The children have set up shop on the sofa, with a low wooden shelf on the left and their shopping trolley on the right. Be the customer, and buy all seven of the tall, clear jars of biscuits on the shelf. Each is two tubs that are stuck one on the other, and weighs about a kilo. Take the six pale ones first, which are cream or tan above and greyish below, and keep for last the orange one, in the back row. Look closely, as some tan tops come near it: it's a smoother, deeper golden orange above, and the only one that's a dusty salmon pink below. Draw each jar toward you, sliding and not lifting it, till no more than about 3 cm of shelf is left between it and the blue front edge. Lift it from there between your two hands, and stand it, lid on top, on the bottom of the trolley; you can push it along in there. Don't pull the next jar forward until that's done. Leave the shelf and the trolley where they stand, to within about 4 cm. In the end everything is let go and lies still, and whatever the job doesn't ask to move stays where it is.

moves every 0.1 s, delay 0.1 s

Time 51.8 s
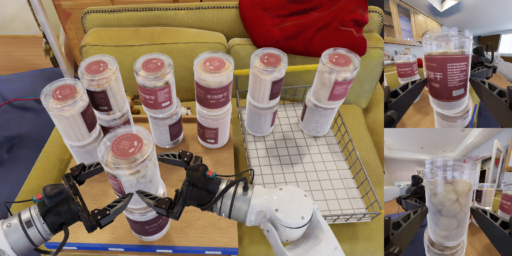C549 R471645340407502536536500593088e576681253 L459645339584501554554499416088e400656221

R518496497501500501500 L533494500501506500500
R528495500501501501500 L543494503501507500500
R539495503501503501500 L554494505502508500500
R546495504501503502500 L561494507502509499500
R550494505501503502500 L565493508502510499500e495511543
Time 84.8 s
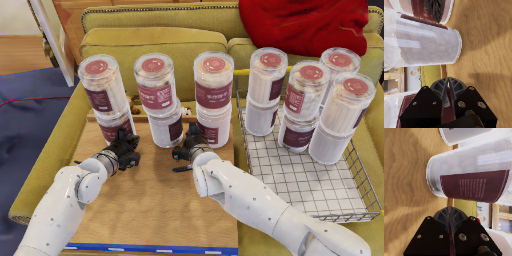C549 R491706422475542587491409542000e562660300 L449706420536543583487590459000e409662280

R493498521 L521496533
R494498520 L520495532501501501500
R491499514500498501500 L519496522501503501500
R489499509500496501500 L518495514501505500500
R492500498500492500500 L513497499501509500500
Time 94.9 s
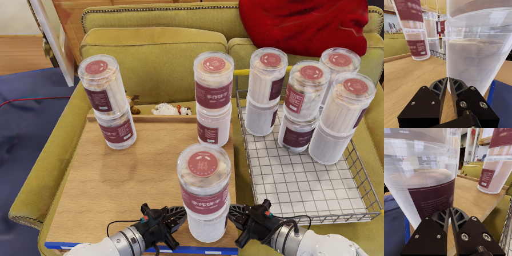C549 R518699345424528558561500579009e608656233 L489699346577528558560500420008e407666228

R518452476505493507538 L483452475506508493538
R505446474506491509540 L495446475507509491540
R496444476506490510540 L504444477506509490540
R489445483506491510536 L511444484506508490536
R487446490506492510520e498504500 L514446491506508491521e504507505
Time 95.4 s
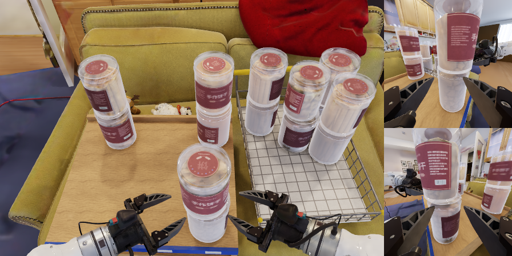C549 R519672335413509548549501587082e613645228 L487671335588508547547499412081e402660223

R489459496504494507506e497508504 L511460497505506493506e505510509
R493470502503496504500 L507470503504503495500
R496484502502498502500 L504486502
R498495500 L503495499
hold
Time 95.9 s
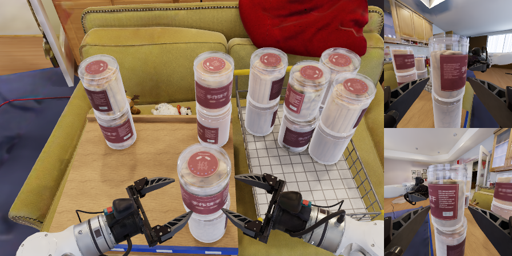C549 R516660334410500543543500590087e613646229 L490659334591499542542500409087e403662226

hold
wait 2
R497499501 L502500501
R494499502 L504500503
R489500506 L507500507
R485500508 L510500510
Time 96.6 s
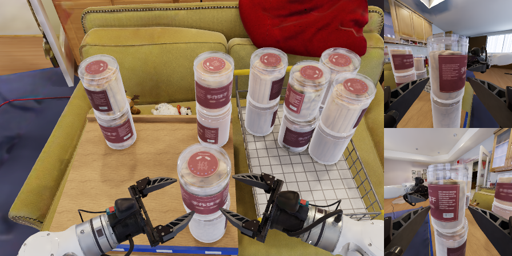C549 R514660335410500543543500590087e613647231 L492659335591500541541500409087e403663227

R483499508 L512499510
R484499507 L512499508
R486497502 L511497503
R489495499 L509495500
R492486496 L508486496
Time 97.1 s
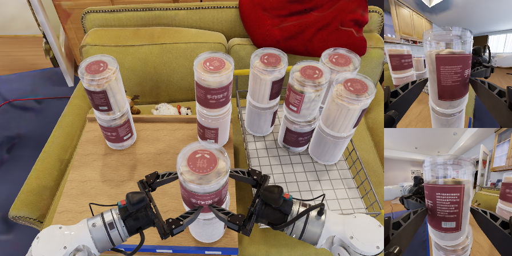C549 R508660339410501544544500590088e612650236 L496659339590500543543500410088e404665231

R492477494 L509477494
R493464492 L509464493501503499500
R493457492502498502500 L509457492502503499500
R493464491502497502500e501499501 L508463491503503499500e501503507
R493473491502497501500e499502501 L508472491503503499500e502504506
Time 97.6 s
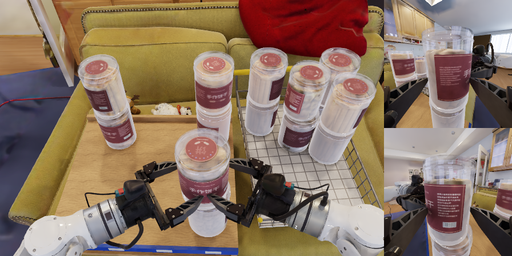C549 R508649340411502546546501589088e613648236 L496649340590502544544499410088e403665233

R493482491501497502500 L508482491502503499500
R493487491501497502500 L508487491502503498500
R493491491501497502500 L508491491502503498500
R493492491501497502500 L508491491502503498500
R493492491501497502500 L508492491501503499500
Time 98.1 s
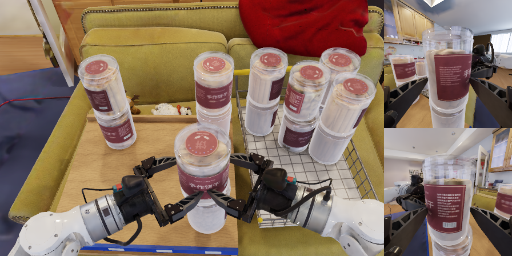C549 R508646340411502546546501589088e613649236 L496646340589502545545499411088e404666234

R493492491501497501500 L508492491501503499500
R493492491501497501500 L508492491502504498500
R493492491501497502500 L508492491502504498500
R493493491501497502500 L508492491501503499500
R493493491501497502500 L508493491501503499500
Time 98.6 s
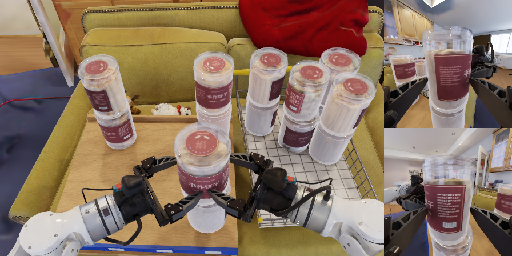C549 R508646340411502546546501589088e613649237 L496646340589502545545499411088e404666234

R493492491501497502500 L508492491501503498500
R493492491501497502500 L508492491502504498500
R493493491501497501500 L508492491502504498500
R493493491501497501500 L508493491501503499500
R493493491501497502500 L508493491501503499500
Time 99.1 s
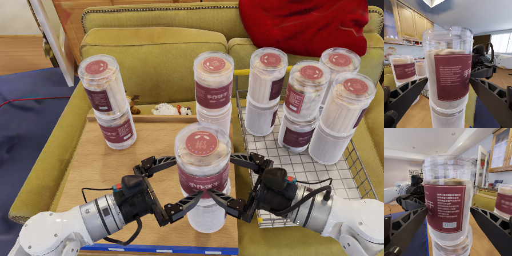C549 R508646340411502546546501589088e613649237 L496646340590502545545499410088e404666234

R493493491501497502500 L508492491501503499500
R493493491501497502500 L508492491501503498500
R493493491501497501500 L508492491501503498500
R493492491501497501500 L508492491502504498500
R498492493501498501500 L513492493502504498500
R503493495 L519493496501505499500
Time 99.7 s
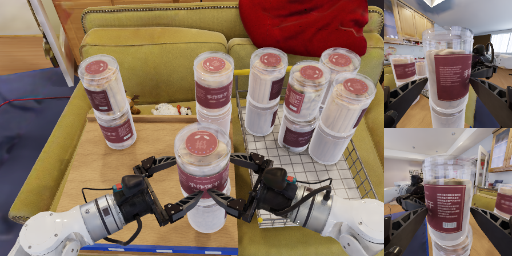C549 R509646340411502546546500589088e613649236 L497646340590501544544499410088e404667237

R517494501501500502500 L532493502501507499500
R527493505501502502500 L543493506501508499500
R538493509501504502500 L554492511501510498500
R544492513501505502500 L560491514502511498500
R547492515502505502500 L563491516502511498500
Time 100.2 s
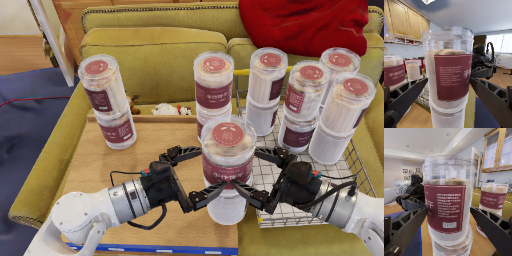C549 R527646347416502554554501584088e613648231 L515646348593502536536499407088e410671255

R548491515502505502500e495506495 L563491516502511498500
R548492516501505501500e496507498 L564491516501511498500
R547492517501505501500 L563491517501511499500e546502554
R546494517502505501500 L562492517501511499500e547497549
R546497517502505501500 L562494516501511498500
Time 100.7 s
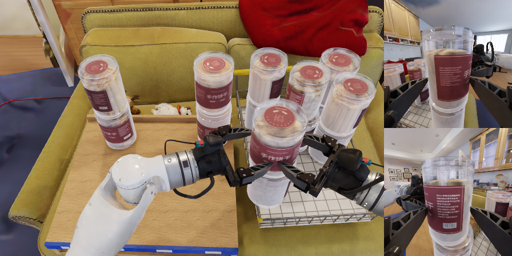C549 R555647357424502565565501576088e612649230 L544647360597502523523499403088e428673280

R544503517502504500500 L559501515501510498500
R541508516502504500500 L557505514501510498500
R531517513501503501500e498507511 L546515510501508498500
R522524509501501501500e496510510 L537520506501507499500
R509530504 L524527499500505499500
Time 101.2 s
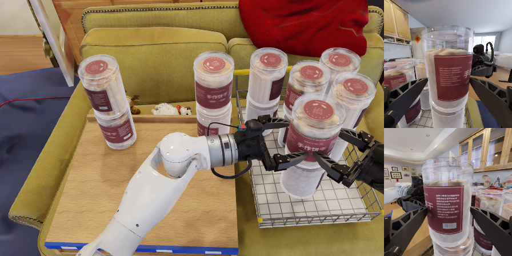C549 R576656365430501572572501570088e612650234 L565657369599501512512499401088e445669294

R500533500 L515529495501503499500
R494530498 L509526493501503498500
R493526497 L508522492500503498500
R494517498 L507513493500502498500
R495512498 L506509493e510503497
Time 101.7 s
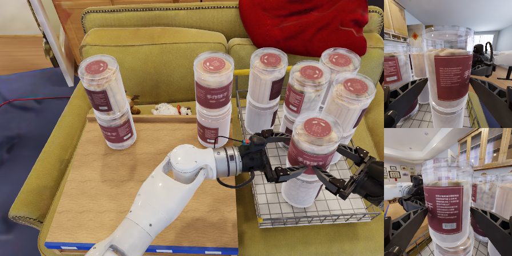C549 R578671365430501572572501570088e610655236 L567672369599502511511499401088e449669295

R500506496 L502502495501502498500
R504502495 L499498497501502497500
R509504492500501499500 L489498499
R514505489499503499500 L478500502500499500500
R513515486495506496500e497498476 L465503505500496501500
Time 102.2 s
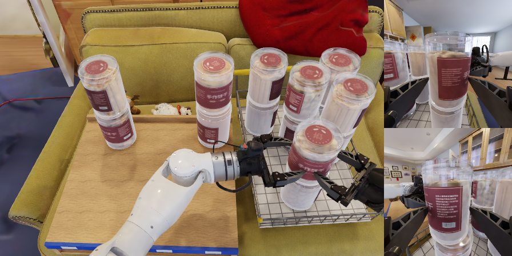C549 R581674362430501572572500570088e608655234 L564673368600500509509500400088e447670292

R511523485493510494500 L460505504499495502500
R504533486491513492500 L454507507499493502491
R498540488488515491500 L452507509500492502491
R492542489486516491500 L450510510499491502484
R489541490486516492500 L450510510499491502488
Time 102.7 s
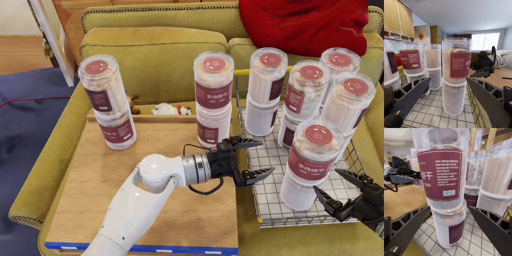C549 R584692357452525584587500549088e605655221 L542676372598503520520500402074e434673285

R487540493486515494500 L450510511499491503481e481505480
R485540496486515495500 L451510512499491503486e483504481
R485536503488513495500e485519502 L451509513499491502479
R483530508490510497500e485524511 L450510513499491502486
R486518517494507499494 L450510513499490503479
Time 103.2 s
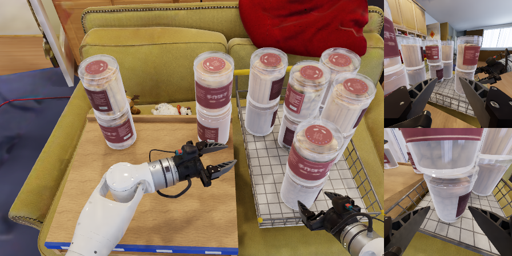C549 R579712357478550584597500525088e599659217 L518681379593508535535500406043e424674277

R488511521497504500494 L450510513499490503485
R491505524499502500495 L451510513498491503479
R491502524 L451510514498491502486
R491500524 L450509513499490502484e491499488
R491500524 L449511512499490503491e492500487
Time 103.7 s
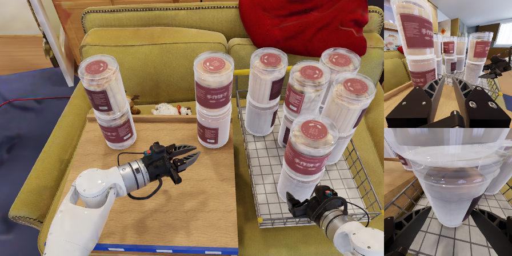C549 R574716368481552583598500522082e596667228 L494685386586513549550500413011e416672271

R491499524 L449510511498491502489
R491498525 L449509511498491502495
R491497525 L449510510498491502500
R490497525 L449509509498491502500
R490498525 L448509509498492502500
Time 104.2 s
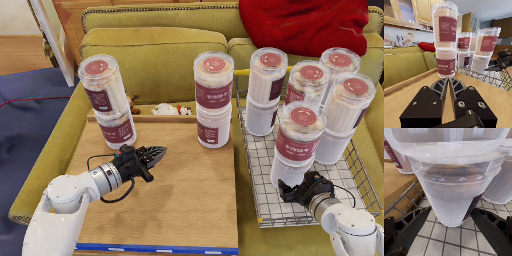C549 R570716379482552583598500521082e594671239 L470690391577517561562499421000e411671267

R490497525 L448509509499492502500
R491497525 L448509509499491502500
R491497525 L449508509498491502500
R491498525 L448508509498492502500
R490498525 L448507510498492502500e498497504
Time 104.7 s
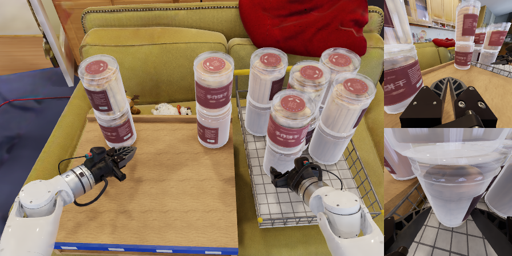C549 R566716391482552583598500521082e591673251 L446694396568522570572500431000e407668266

R490498525 L449506512498491502500e500498506
R490498524 L450505514499490501500
R490498524 L452507517499490501500
R490499524 L451508520498490501500
R490499523 L455507525498489502500
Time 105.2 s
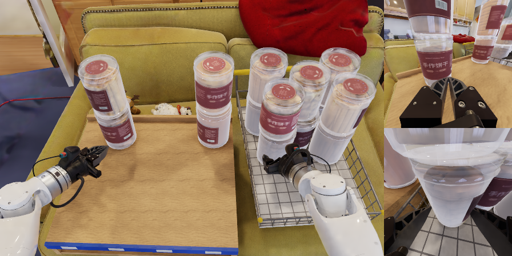C549 R562716403482552583598500521082e587674262 L422699404555526579582499443000e407666271

R491498522 L459508529497488502500
R494496511 L469508534497487501500
R497494501e495503499 L476509539497487501500
R501492488e501504487 L486508537498489501500
R504491479 L491505534499491501500
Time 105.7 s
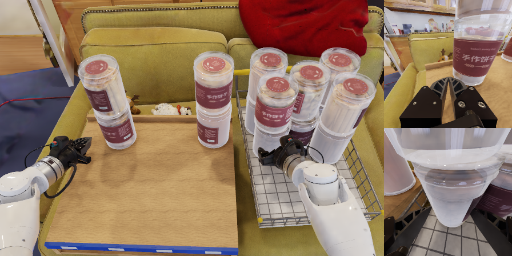C549 R560713407481552584598500522081e584674266 L406706420535533587593500462000e410662283

R507494479 L496503524499494500500
R507496484 L498500517499496499500
R504499492 L499499508
R503501497 L500498504
R502500499
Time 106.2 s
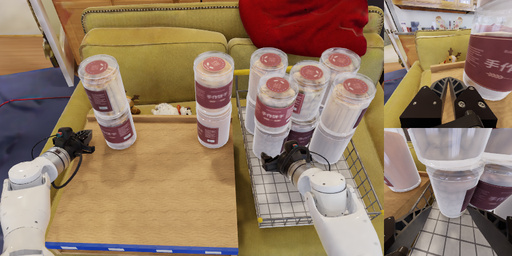C549 R561711400481552584598500522081e586675260 L405707427530534589595499468000e414659291

R502500500
R502500500
R502501500
hold
hold
hold
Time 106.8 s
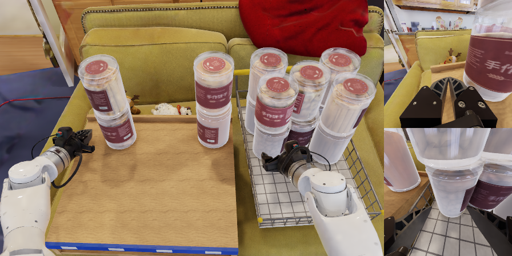C549 R561712400481552583598500522081e586675260 L405707427530534589595499468000e414658291

hold
R495496497
R490492494501500500500
R474487491503499501489
R462485488503499501489
R446487491503498501478
R436489495504498502483
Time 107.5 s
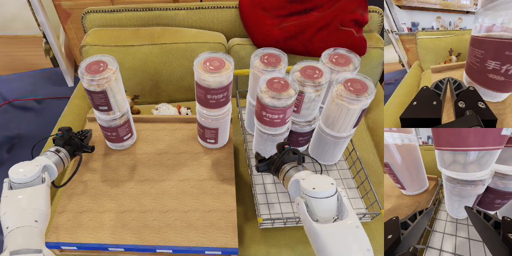C549 R549706397482549586598499521064e580678258 L405707427530534589595499468000e414658291

R430494502504497502477
R429497508504497502485
R430500513503497501478
R430502515503497501485
R431500518503497501477
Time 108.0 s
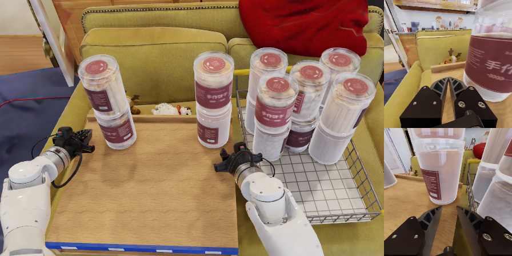C549 R517705402478543588597500524028e564681265 L405707427530534589595499468000e414658291

R432501519503498501484
R435499525504498502487e455492527
R436500529503497502494
R442500534503496501492
R446498538503496500500
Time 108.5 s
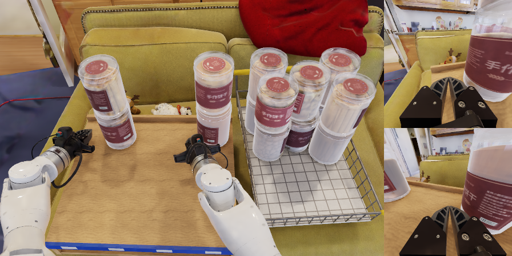C549 R486707416474537589596501528000e545676280 L405707427530534589595499468000e414658291

R457499535502497500500
R464498531502497500500
R477499522
R485499514
R492498506
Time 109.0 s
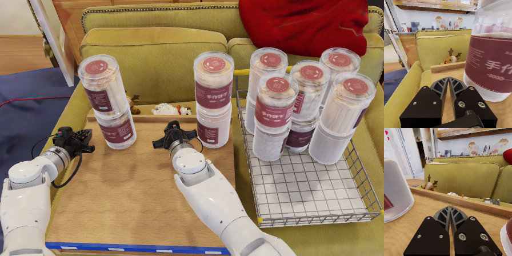C549 R473708430471535589595500531000e532664294 L405707427530534589595499468000e414658291

R495498501
R497498500
R497498500
R497497500
R497497500
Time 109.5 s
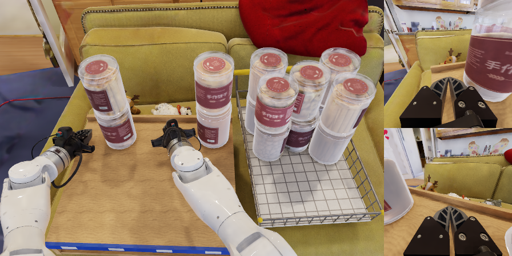C549 R472707430471535589595500531000e531662296 L405707427530534589595499468000e414658291

R498498500
hold
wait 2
R499500501501497500500 L505500503
R499500501501495500500 L510500507
R502502503500493500500 L519500513
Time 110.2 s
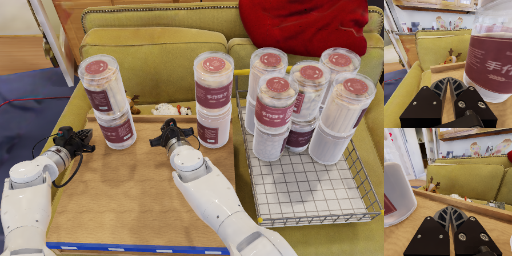C549 R470706430467534588594500535000e532661297 L407707429530534589595500468000e415658292

R501502504500491500500 L524500517
R503500504500493499500 L526499513
R504501503500496498500 L524499507500502500500
R502501501 L526500501500505500500
R503502501 L529502499500507500500
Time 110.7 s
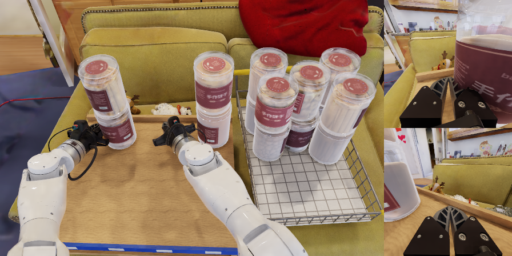C549 R470706431458534584589500545000e535659299 L418706434532534589594500466000e419659295

R503502501 L534502499500508500500
R502502501 L542502499499510500500
R502501500 L543501498500510500500
L541500498500510499500
L541501496500510499500
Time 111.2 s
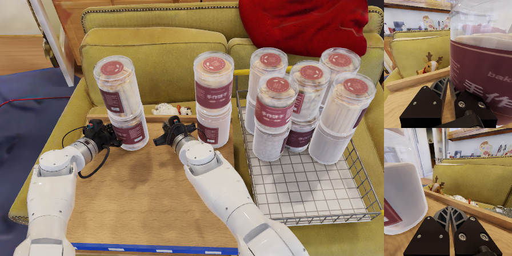C549 R470706431458534584589500545000e535659299 L434706433543534583589500454000e422659296

R500503500 L540501496500509500500
R497502498 L533501495500507500500
R492498496 L528501495499505499500
R489498490500498501500 L519503491499505499500
R489500486500496501500 L515503488500505500500
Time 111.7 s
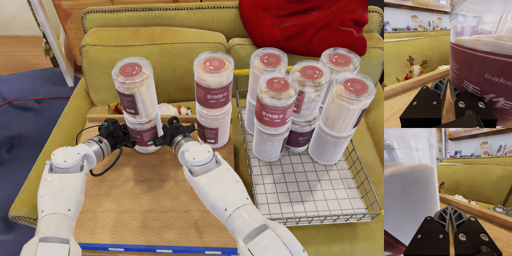C549 R468706430458534584589500545000e537661298 L447706431551534579584500445000e423660295

R497501476500491500500e527519489 L515504477499508500500
R499501466500486500500e539524485 L518504466499512500500
R503500458501484500500 L522504457499514499500
R504499454500484501500 L522503454499513499500
R506499452500487501500 L522504451499510500500
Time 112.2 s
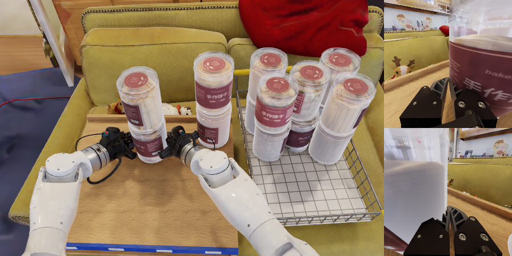C549 R472707415442535574579499562000e551670290 L452706416563534570574500433000e418665286

R507499452500490501500 L520504451499507500500e493521458
R507500451500492501500 L519505450499505500500e495520454
R507500452499493501500 L519504450500503499500
R508500451499494501500 L518504449
R508499451500495501500 L517505449
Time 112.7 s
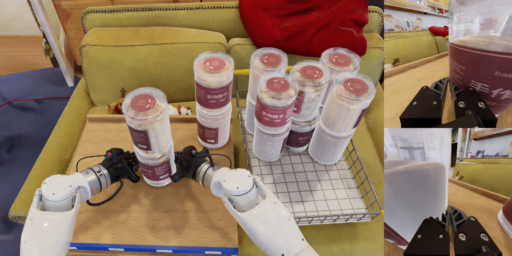C549 R478707393434535567571499571000e568677276 L459705394567533566570501428000e414672265

R509500451499495501500e522508463 L517505449
R510500452499495501500e521505463 L518504449498502500500
R510500453499495502500 L518504449498503500500
R510500454500495501500 L517503451499503500500
R510500457499496501500 L515504454e505498459
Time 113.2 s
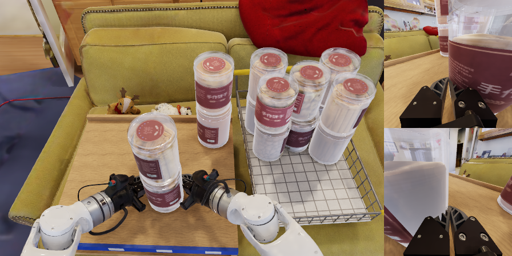C549 R484707371429534562566499576000e580678259 L466706371568534565569501427000e412674244

R509500460499496501500 L514503457e507497461
R508500465500497501500 L514503462
R507500469500497500500 L513502466
R505500473 L511502470
R504499477 L510501474
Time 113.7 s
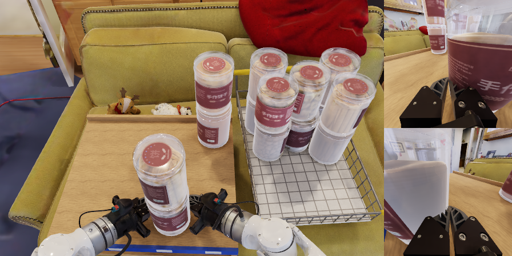C549 R488707355427535559562499578000e589675248 L470706355568534564568501427000e413671229

R507497482500498502500 L504499479500502499500
R511495486500497502500 L498497483
R520484488501496503514 L487485483501503497514
R526472489503495505506 L479474482503505495506
R526459485505494507539 L479460478505507494539
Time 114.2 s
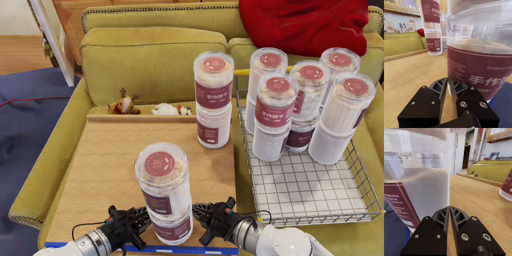C549 R495700347421529554557501582008e597669241 L467700347573528562564500424007e412668221

R522450479506493508535e523476481 L481453474506508493535
R509444476506491510540e515482484 L493445474507509492540
R499441477506491511540 L503443477507509491540e503498493
R492441484506492511539 L512442484508509491539e504504501
R488443490506492510522 L514443492507508490523
